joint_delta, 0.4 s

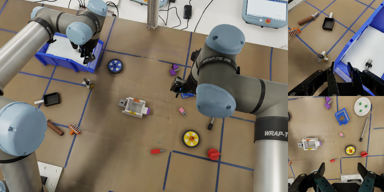R joints 89 -87 88 -84 -89 3, 483 -238 325, -14 1 -99, -7 -100 0, 87. L joints -95 -129 -67 -94 110 -138, 644 269 138, -31 35 -88, 77 64 -1, 38. Camera 256 -122 972, 30 7 -95, 22 -98 0

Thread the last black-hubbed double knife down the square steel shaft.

R500500500500500500501 L509488519486495490499
